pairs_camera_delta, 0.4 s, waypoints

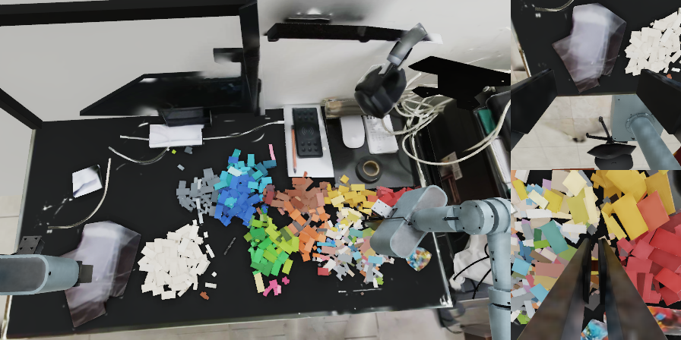R 281 126 796, -15 18 97, 65 -72 23, 6. L -341 183 586, -1 29 96, 100 -3 2, 88. Camera 810, 1 -31 -95

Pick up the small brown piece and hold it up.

R: position x=+0 y=+0 z=+0 rotation rx=-0.1 ry=-0.2 rz=+0.2 grip=-6 | L: rotation rx=+0.0 ry=+0.1 rz=+0.0 grip=-7
